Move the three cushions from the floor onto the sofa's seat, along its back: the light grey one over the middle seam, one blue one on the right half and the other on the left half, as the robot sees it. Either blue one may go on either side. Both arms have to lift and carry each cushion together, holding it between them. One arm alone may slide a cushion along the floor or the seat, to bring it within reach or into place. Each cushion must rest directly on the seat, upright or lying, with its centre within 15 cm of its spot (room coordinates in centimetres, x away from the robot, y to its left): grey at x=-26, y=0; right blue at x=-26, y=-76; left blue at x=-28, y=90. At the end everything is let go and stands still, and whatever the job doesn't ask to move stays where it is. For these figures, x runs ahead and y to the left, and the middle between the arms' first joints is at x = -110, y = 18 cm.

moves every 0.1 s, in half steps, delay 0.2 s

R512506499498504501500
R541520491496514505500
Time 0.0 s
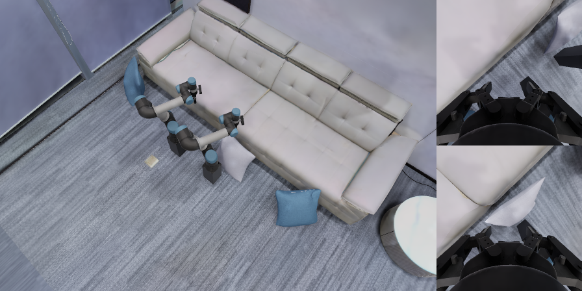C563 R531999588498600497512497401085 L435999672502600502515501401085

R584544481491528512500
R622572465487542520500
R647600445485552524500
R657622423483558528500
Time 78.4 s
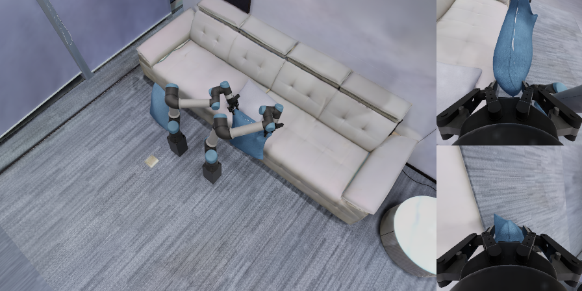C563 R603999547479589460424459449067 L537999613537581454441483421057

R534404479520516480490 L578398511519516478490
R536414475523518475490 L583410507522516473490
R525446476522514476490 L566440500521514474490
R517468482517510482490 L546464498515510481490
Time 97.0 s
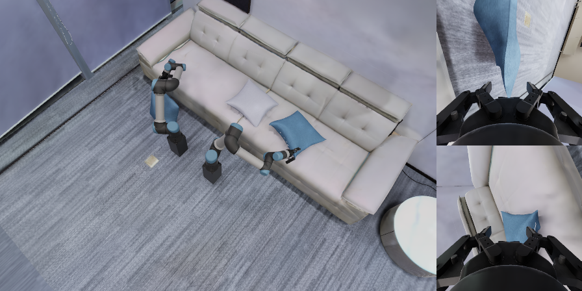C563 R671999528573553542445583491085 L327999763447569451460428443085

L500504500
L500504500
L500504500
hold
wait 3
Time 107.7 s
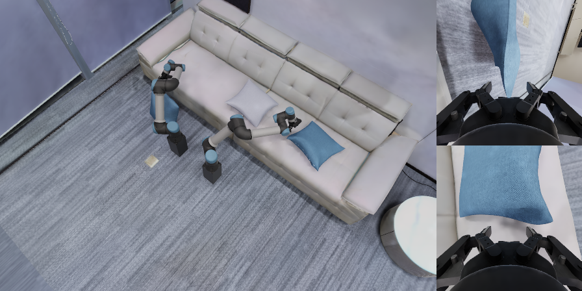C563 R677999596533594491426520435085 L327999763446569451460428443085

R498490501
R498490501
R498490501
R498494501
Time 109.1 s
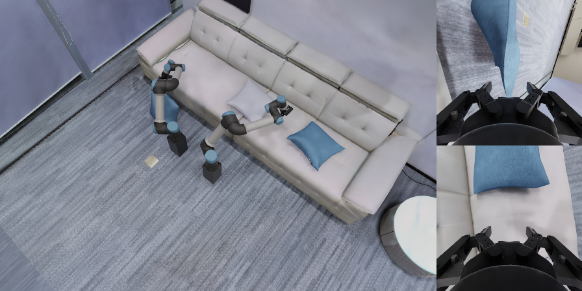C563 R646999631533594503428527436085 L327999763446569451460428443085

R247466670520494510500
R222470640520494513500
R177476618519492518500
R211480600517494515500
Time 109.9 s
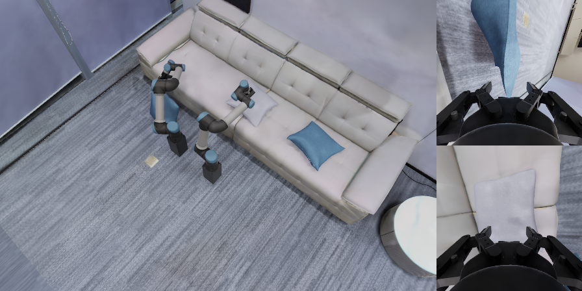C563 R547999673516595526428529437085 L327999763446569451460428443085

R336504489504496512500
R333506486504496512500
R427504493502498506500
R483504498
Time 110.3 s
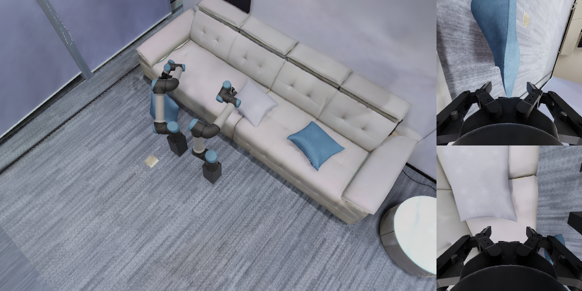C563 R513999672507595530427525437085 L327999763446569451460428443085

hold
hold
hold
hold
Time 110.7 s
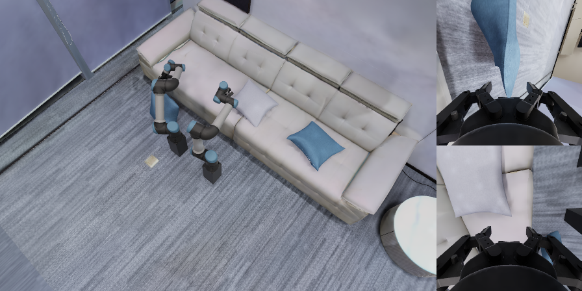C563 R511999672506595530427525436085 L327999763446569451460428443085

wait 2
R487512515500500503500
R446536554502498509500
R382576603503496518500
R310616643504494525500
R240652654501492532500
R312606600500494523500
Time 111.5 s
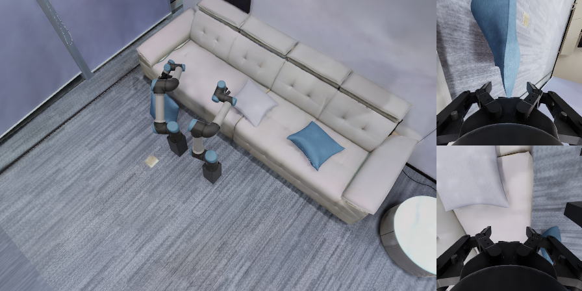C563 R493999687497595532426519435085 L327999763446569451460428443085

R278624582497494525500
R227650565492492529500
R255636551493494523500
R254634517490494523500
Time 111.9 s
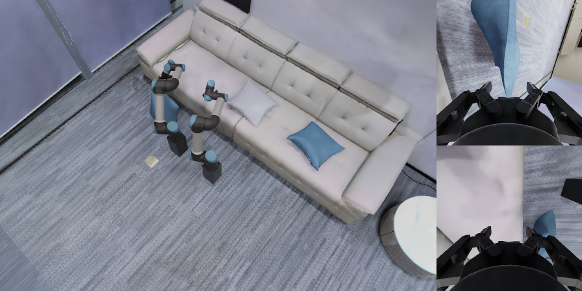C563 R449999705479593530427505432085 L327999763446569451460428443085

R240644489487494523500
R271628486487492520500
R308608466488494514500
R338594460490496513500
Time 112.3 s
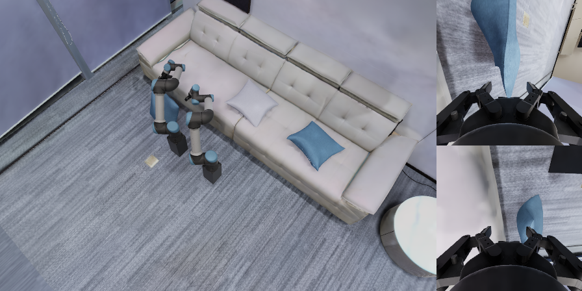C563 R404999705465591521430490429085 L327999763446569451460428443085

R336596454490496513500
R426542476495498506500
R480510493
R496502501
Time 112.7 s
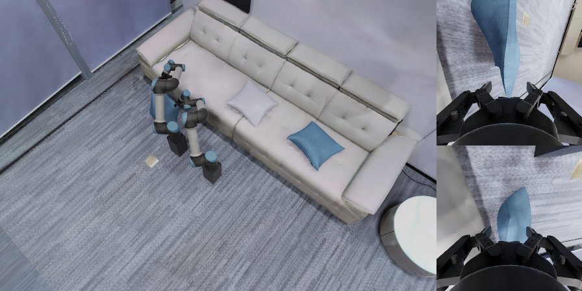C563 R381999699459590516433482428085 L327999763446569451460428443085

R497504500
R497504500
hold
hold
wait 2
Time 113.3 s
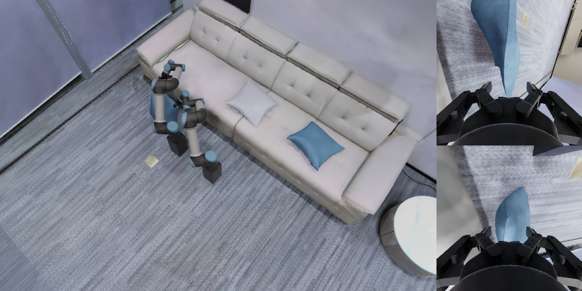C563 R381999699459590516433482428085 L327999763446569451460428443085

R494510502 L495508496
R489520506 L488516491
R486528508 L483524488
R486530508 L480524487
R488530507 L480522487
R488528507 L482522489
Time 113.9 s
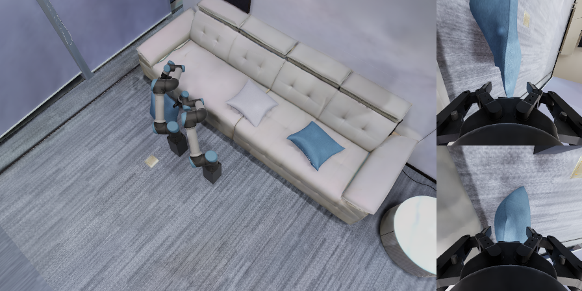C563 R379999700459590515433481428085 L325999762446569451460428443085

R490524507 L482520489
R490522507 L483518491
R492516506 L484514492
R492516506 L487514493
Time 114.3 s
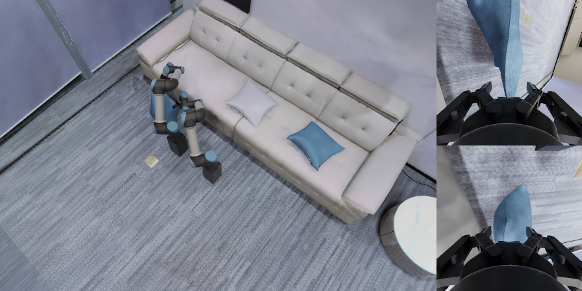C563 R377999701459590515433481428085 L323999760446569451460428443085

R494514505 L486514491
R494516505 L487514490
R494514502 L487512490
R495512504 L488510491
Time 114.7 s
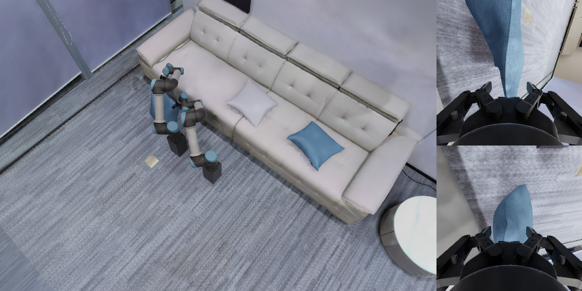C563 R375999702459590515433481428085 L321999758446569451460428443085

R495510504 L490508493
R495508504 L491504494
R497508502 L491504494
R497508502 L491504494
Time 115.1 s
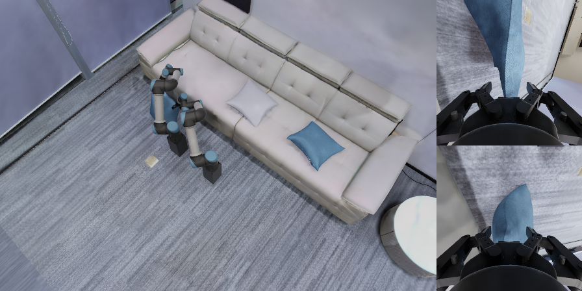C563 R374999702459590515433481428085 L320999757446569451460428444085

R497508502 L491504494
R497506502 L492504496
R498506504 L492504496
R500504503 L493502498
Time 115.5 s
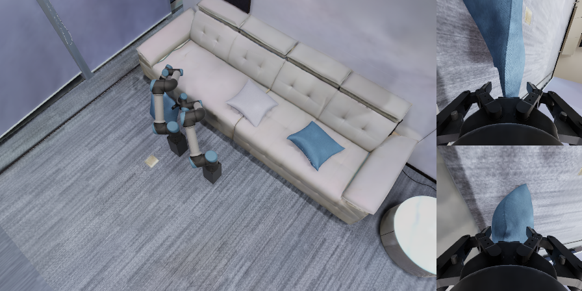C563 R374999702459590515433481428085 L319999756446568450460428444085

R500504503 L492502496
R498504501 L492502496
R497506502 L492502496
R497504502 L492502496
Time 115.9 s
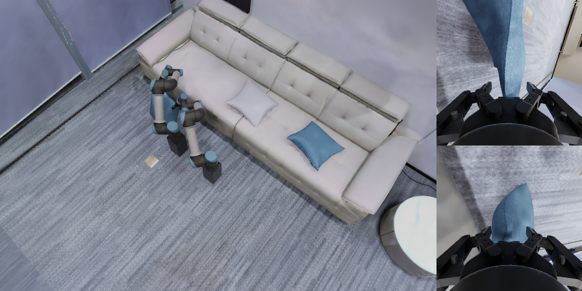C563 R374999703459590515433481428085 L319999756446568451460428444085

R498504501 L492502496
R498504501 L492502496500500500486
R498506501 L493502498500500500486
R498504501502500499489 L495500496500500500475
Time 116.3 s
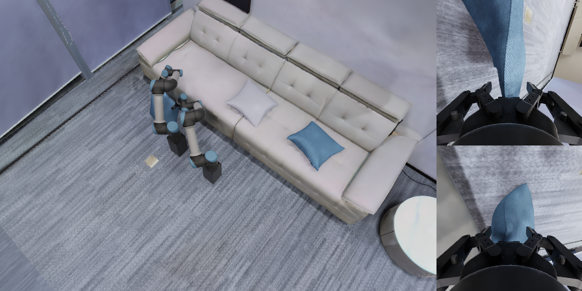C563 R373999703459590515433481428085 L318999756446568451460428444085

R501502502502500499489 L496500498501500502487
R501500502502500499480 L496500498501500502480
R502500499500500500490 L497498500500500500490
R502498499500500500482 L500496500500500500483
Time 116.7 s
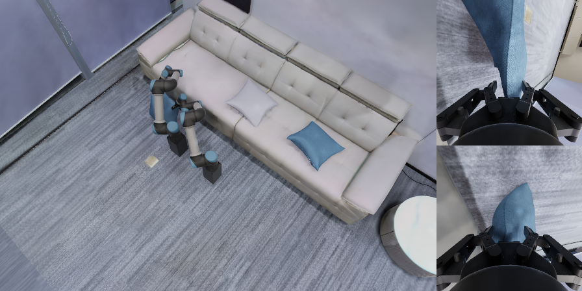C563 R373999703459590516433482428074 L318999755446568451460428444059

R504498499500500500490 L501494502500500500489
R504498499500500500481 L501496502500500500479
R504498499500500500485 L501494502500500500479
R504498499499500498460 L501496502500500500460
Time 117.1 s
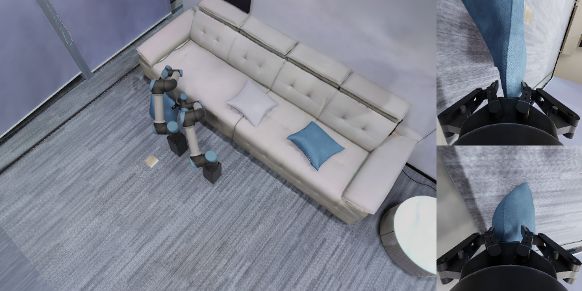C563 R373999703459590516433482428059 L318999755446568450460428444051

R504498499499500498460 L501496502500500500460
R506498501500500500460 L501496504500500500460
R506498501 L501496504
R504500499
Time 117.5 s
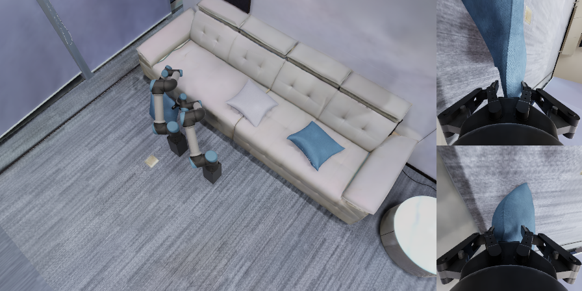C563 R373999703459590516433482428059 L318999755446568450460428444051

R504500499
R504500499
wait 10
R514464499502498496490 L508464497504500499490
R526430498504498495490 L514428492506498498490
R538392496506496495490 L522390486509496496490
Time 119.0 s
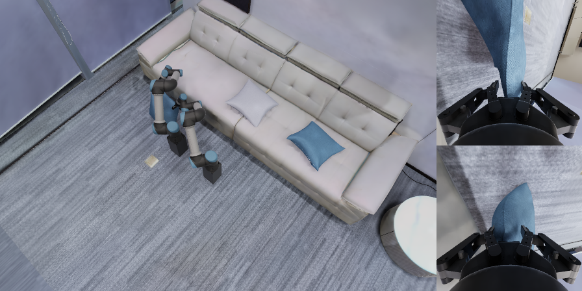C563 R373999703459590516433482428059 L318999755447568450460428444051

R540382497506496495490 L523380485508494494490
R543374497508494494490 L527372482509494496490
R543374497508496494490 L528372484509494496490
R543374497509496496490 L528370484509496496490
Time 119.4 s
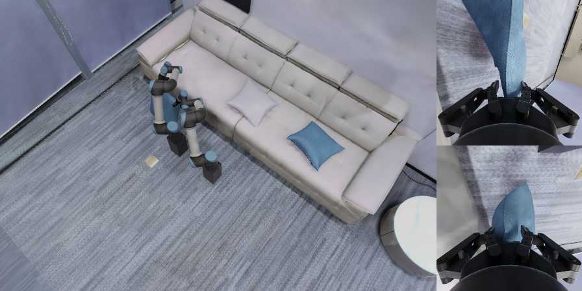C563 R379999702461590518435487425059 L322999752451572452459432439050

R542372498509496496490 L528370484508496494490
R543372497510494493490 L527370482509496496490
R543370497510496493490 L528370484509494496490
R543368497508496494490 L528370484509494496490
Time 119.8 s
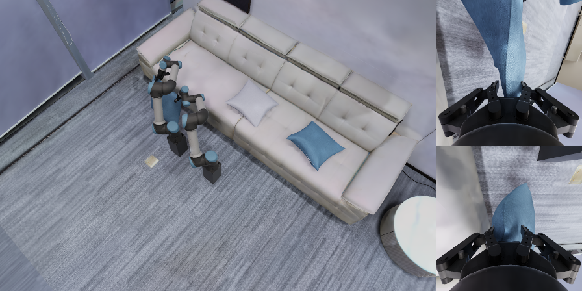C563 R386999701464591521437493423058 L327999749454576454459436435049

R543368500509496496490 L528370484509494496490
R544368502511494494490 L526370485511496494490
R542368503512496493490 L526370485512496493490
R543366507516496491490 L527372489517496489490
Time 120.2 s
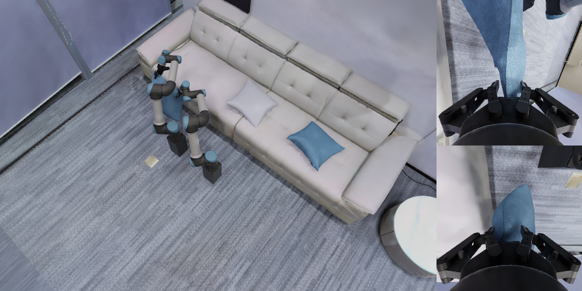C563 R393999700466591525440499420058 L332999745458580456460440430049

R545366513517496487490 L527374492519496488490
R545366523527496482490 L527376502525496483490
R545368529530498480490 L526378508528496481490
R540380535535498476490 L524390515535498476490
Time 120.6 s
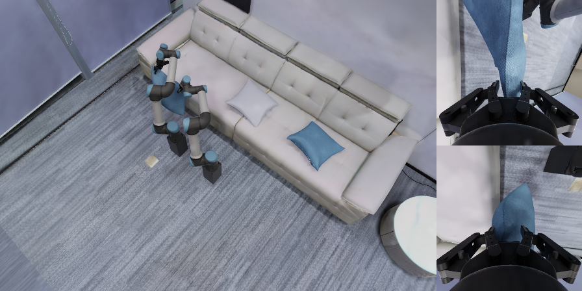C563 R401999702472590533442511419058 L337999744465587464458451424048

R536388540536498475490 L519402518536498475490
R530404543538500474490 L514422525538500474490
R526412543539500475490 L512432529536500475490
R522422546541500474490 L510442533536500475490
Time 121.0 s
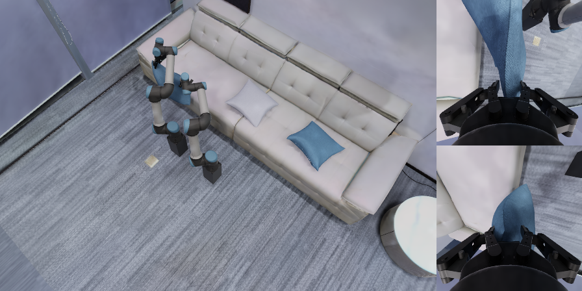C563 R407999709485585551447537424058 L342999748480597484453476415047

R521424547541500474490 L511446534538500474490
R516444541531500479490 L509462531531500479490
R513462533522502486490 L506478528523500485490
R510476530517500489490 L505488524514500489490
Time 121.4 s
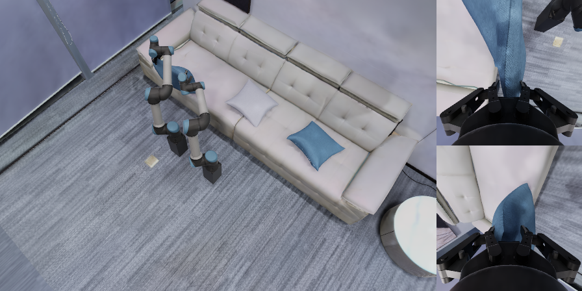C563 R411999716498572569455561435057 L344999754496600506451503413046

R510476530517500489490 L504488525514500489490
R508478527517500489490 L504490522513500490490
R506484528514502489490 L505496526514500492490
R509490531513502490490 L506502528514500492490
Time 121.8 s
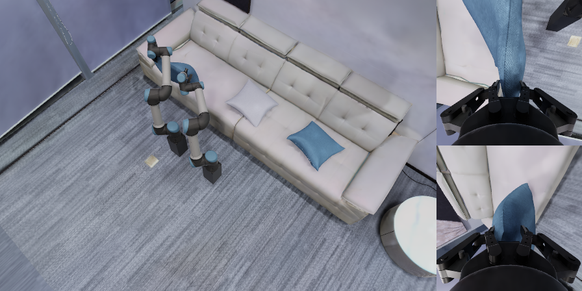C563 R413999721502565576459570441057 L345999758503599515451514414045

R508494534513500490490 L506506531514500492490
R508494534514500492490 L506506531513500490490
R510494533514500492490 L509506531511502492490
R511494534514502492490 L509504531511502492490
